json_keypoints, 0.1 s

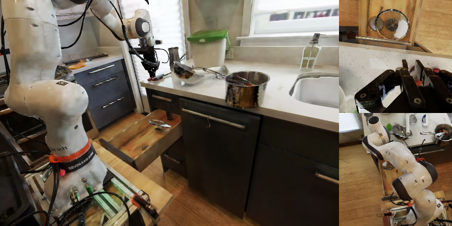R 594 200 61, -2 -1 -100, -11 99 0, 17. Camera -87 -569 366, 62 61 -50, 64 -76 -13
{"arm": {"points": [596.1, 200.9, 180.7, 595.8, 181.7, 60.8, 591.9, 218.6, 60.6]}}

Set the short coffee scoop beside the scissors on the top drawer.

{"arm": {"points": [552.4, 191.4, 181.0, 552.7, 168.6, 61.7, 549.0, 205.6, 60.5]}}
